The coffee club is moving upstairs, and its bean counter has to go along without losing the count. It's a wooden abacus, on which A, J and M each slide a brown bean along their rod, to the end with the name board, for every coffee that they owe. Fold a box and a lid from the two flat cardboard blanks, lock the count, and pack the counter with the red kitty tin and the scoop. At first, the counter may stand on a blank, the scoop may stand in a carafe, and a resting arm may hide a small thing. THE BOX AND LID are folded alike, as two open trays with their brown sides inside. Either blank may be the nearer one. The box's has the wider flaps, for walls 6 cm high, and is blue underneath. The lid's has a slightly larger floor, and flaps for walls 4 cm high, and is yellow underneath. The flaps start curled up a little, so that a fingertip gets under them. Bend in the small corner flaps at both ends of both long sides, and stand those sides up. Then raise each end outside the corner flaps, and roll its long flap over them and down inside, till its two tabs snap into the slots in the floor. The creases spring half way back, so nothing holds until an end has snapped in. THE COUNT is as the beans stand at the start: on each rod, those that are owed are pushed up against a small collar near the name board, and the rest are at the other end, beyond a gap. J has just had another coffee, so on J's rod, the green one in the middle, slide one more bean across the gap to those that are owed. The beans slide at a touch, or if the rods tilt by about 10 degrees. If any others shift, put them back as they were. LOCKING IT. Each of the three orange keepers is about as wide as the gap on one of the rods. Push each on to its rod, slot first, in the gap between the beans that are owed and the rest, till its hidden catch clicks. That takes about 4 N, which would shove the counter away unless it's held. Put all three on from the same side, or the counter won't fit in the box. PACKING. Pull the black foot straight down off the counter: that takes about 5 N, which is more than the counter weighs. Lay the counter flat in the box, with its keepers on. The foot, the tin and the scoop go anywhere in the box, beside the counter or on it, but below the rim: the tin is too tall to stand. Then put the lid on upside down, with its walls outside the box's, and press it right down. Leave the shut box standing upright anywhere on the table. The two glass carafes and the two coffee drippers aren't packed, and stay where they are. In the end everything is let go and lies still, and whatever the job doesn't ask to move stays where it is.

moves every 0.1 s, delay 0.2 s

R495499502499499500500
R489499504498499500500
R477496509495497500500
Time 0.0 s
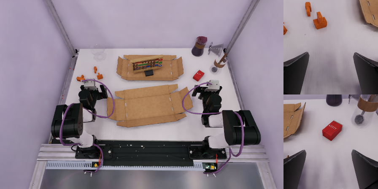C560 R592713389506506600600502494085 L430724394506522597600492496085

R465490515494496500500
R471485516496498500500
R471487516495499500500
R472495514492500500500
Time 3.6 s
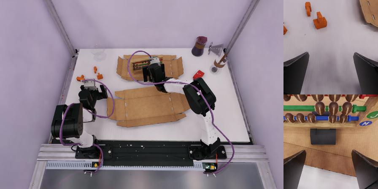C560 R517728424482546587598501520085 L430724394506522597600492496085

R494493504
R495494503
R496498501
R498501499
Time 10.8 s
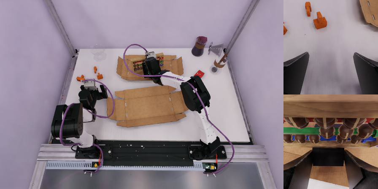C560 R514727430483554582598498521056 L430724394506522597600492496085

R499444510511504507490
R498445511512503508490
R498444512512504508490
R497443513513504509490
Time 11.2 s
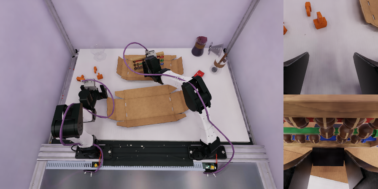C560 R514727429484556581598497521056 L430724394506522597600492496085

R496443513513503509490
R497443514513504509490
R497443513514504509490
R496443513514503509490
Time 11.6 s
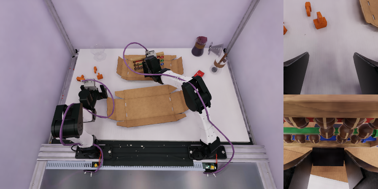C560 R515727429484557581598497521056 L430724394506522597600492496085

R496443513514504509490
R497443514514504509490
R496443513514504509490
R497443514514504509490
R497443514514504509490
R498443514514504509490
R497443514514504509490
R497443514514504509490
R497443514514504509490
R497443514514504509490
R497443514514504509490
R497445513513504509490
R497453512512503508490
R496467510509502507490
R497486506505501504490
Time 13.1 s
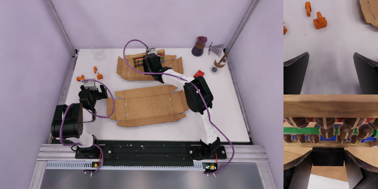C560 R514716431484550585598499519056 L430724394506522597600492496085

R498499504
R498502503
R498502502
R502502501501502502490
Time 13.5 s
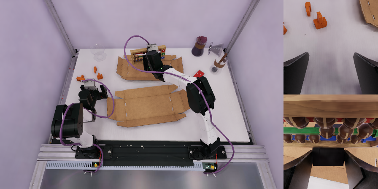C560 R514712432483546587598501519056 L430724394506522597600492496085

R507502500501504502490
R521502496501508502490
R533502492501512502490
R544502488501515501490
R550500489501518501490
R544500491502516502490
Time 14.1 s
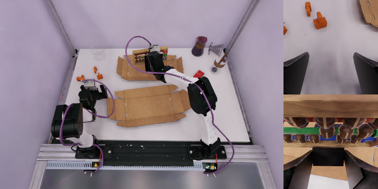C560 R520712429489547588599501512056 L430724394506522597600492496085

R543503490501516502490
R544506488501516501490
R539509488500514501490
R543510487500516500490
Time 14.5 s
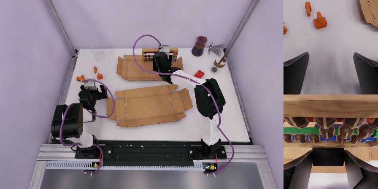C560 R534709426502545589600501497056 L430724394506522597600492496085

R545509487500516500490
R541510488500515500490
R544510486500516500490
R546511485499517500490
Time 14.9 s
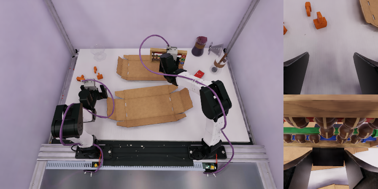C560 R546709423514545588599502484056 L430724394506522597600492496085

R540514485499515500490
R543515483498516499490
R545517481497517499490
R538519481496515498490
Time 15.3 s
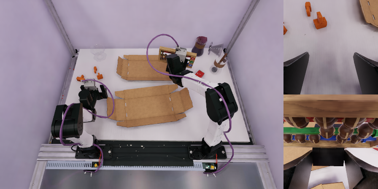C560 R557707420525543587595504470056 L430724394506522597600492496085

R542520479496517498490
R545522476496518498490
R538523477495515497490
R542524475494517497490
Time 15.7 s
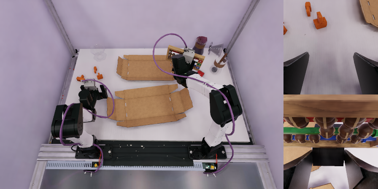C560 R567706417536542584591506458056 L430724394506522597600492496085

R544523475494519497490
R537524476494515497490
R542525473493517497490
R544526471493518497490
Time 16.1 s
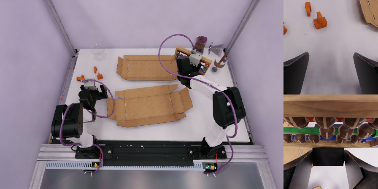C560 R576707413546542579585507447056 L430724394506522597600492496085

R536525474493515497490
R540525472493517496490
R543525470493518496490
R536524472492516496490
